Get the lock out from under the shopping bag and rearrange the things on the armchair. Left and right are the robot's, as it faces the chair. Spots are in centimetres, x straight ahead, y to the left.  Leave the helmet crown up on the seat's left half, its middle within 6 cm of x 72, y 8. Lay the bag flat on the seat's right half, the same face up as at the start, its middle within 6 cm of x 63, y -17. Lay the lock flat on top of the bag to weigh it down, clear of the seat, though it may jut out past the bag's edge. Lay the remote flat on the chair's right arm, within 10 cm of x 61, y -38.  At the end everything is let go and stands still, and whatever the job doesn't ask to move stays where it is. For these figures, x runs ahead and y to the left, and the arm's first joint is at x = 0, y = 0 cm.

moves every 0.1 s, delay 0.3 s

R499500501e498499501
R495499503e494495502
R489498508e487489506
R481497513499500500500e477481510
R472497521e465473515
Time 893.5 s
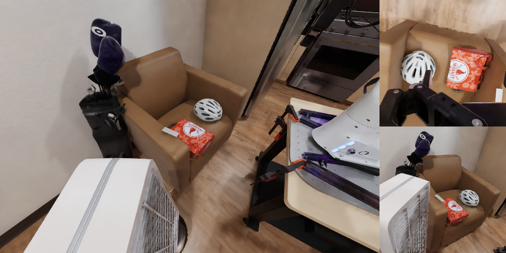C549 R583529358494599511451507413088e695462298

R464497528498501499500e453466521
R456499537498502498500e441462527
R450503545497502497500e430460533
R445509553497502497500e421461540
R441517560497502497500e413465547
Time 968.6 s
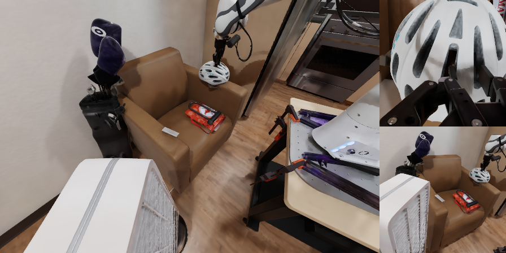C549 R549600486503600509444509418034e609490386

R497503509504500500500
R497503509503500500500
R498503507
R499503506
R500502504
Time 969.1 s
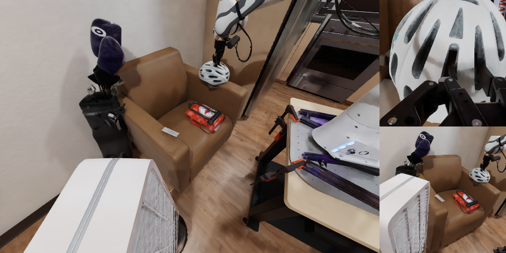C549 R549601486503600509444509418034e608491387

R500501502
hold
hold
hold
hold
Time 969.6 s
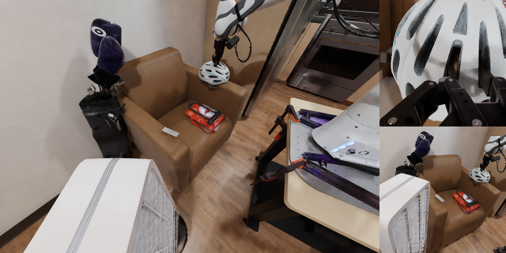C549 R549601488503599511445511417034e608492387

hold
R500501500500501500466
R500501500500500500466
R500501500500500500469
R500500500500500500473
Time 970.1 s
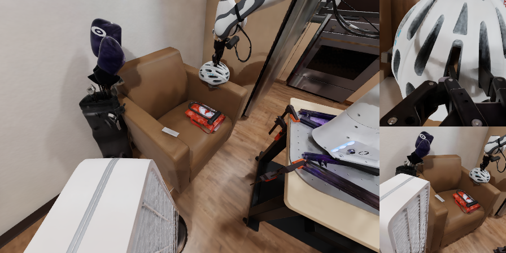C549 R549601488503599511444511418032e608492387

R500500500500500500473
R500500500500500500473
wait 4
R500486500
R500471501
R494461489499499500490
R489452477498498499490
R485458461497498498490
R483466450496498497490
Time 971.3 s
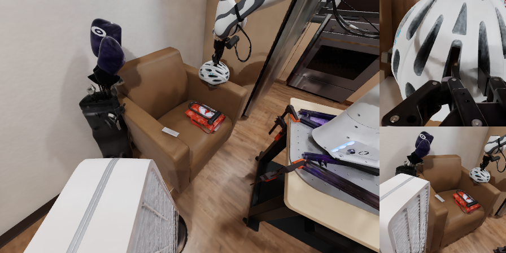C549 R548600488503599512444512418027e607492387

R484476443496498497490
R493483451496499497490
R496485451497499497490
R496485451497499497490
R493484447497498497490
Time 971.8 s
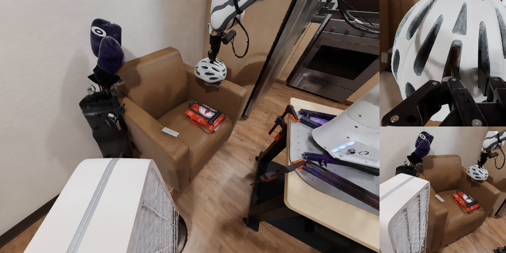C549 R539593479504599512446512417027e605487382

R496483456498499498490
R494483454498498499490
R493484452498498499490
R490485448498498499490
R493485456
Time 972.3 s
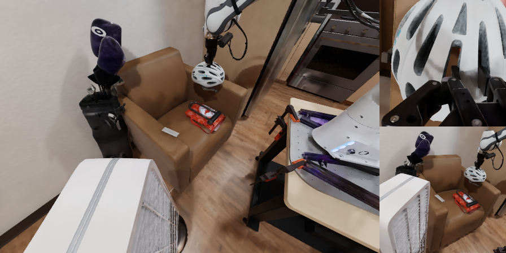C549 R533594466507599510448512416027e602483376

R491487455498499499490
R490489455
R488491451498499499490
R493490459
R491491458
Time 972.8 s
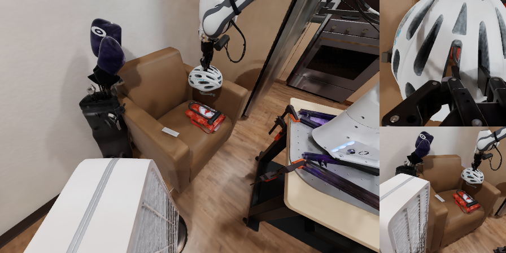C549 R526594453508599509449512415027e600480371

R490493458
R487495454
R492493461
R490496460
R489498460
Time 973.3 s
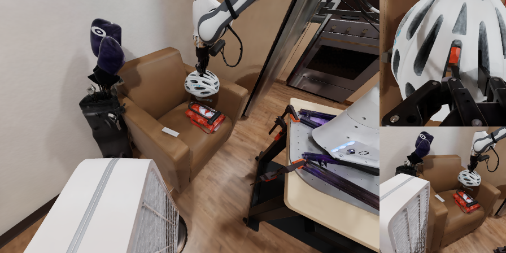C549 R519597440509599508449512414027e597479367

R487501457
R490499465
R488501464
R487504464
R484507461
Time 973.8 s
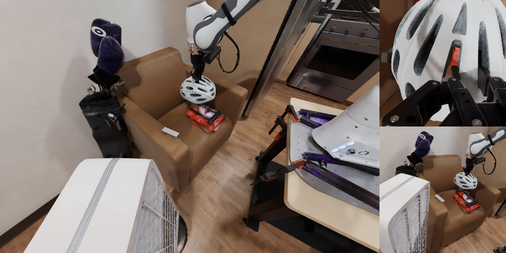C549 R512601428509599508450511414027e594479363

R488504467
R486505466
R484506466
R481507463
R484504470
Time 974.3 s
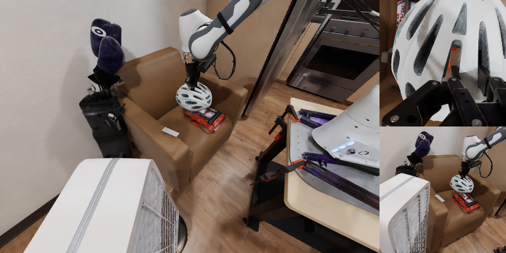C549 R506606416509599508450511414027e590481360

R482508471
R481511472
R478516471
R482512477
R482516478500499499490
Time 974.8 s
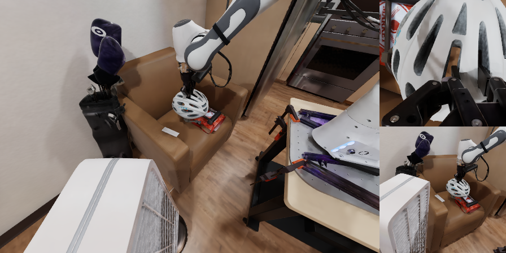C549 R500611404509599508450512414027e586485356

R481520480500499498490
R479524479
R483518483500500498490
R484521484500500497490
R484523486500500496490
